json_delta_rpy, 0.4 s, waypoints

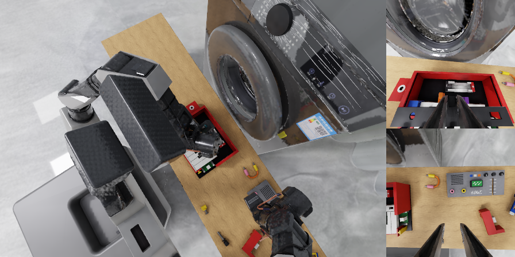R 285 -314 491, 1 1 -100, -5 -100 -1, 21. L 312 -10 459, 53 0 -85, 4 -100 2, 9. Camera 186 -105 1167, 13 19 -97, 83 -56 0

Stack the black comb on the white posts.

{"right": {"position": {"x": 0.2, "y": 0.1, "z": 0.1}, "rotation": {"roll": 0.0, "pitch": 0.1, "yaw": 0.0}, "grip": 0.24}, "left": {"position": {"x": 1.7, "y": -5.2, "z": -19.0}, "rotation": {"roll": 0.1, "pitch": 0.1, "yaw": -1.0}, "grip": 0.00}}
